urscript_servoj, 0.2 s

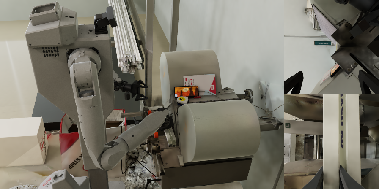R joints -5 -22 36 103 40 -29 65, 446 3 52, 18 47 -86, 98 0 20, 21. L joints -36 55 -20 -128 -60 9 -21, 347 146 234, 81 -59 2, 1 -2 -100, 80. Camera 68 -1468 1340, 13 82 -56, 99 -15 0
servoj([-0.0801, -0.3891, 0.6199, 1.7980, 0.6988, -0.4977, 1.1275]) # right
rq_move(196) # right
servoj([-0.6289, 0.9654, -0.3502, -2.2297, -1.0414, 0.1495, -0.3659]) # left
rq_move(29) # left

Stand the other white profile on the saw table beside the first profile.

servoj([-0.0969, -0.3853, 0.6116, 1.7844, 0.6954, -0.5007, 1.1385]) # right
rq_move(255) # right
servoj([-0.6325, 0.9703, -0.3495, -2.2254, -1.0408, 0.1576, -0.3544]) # left
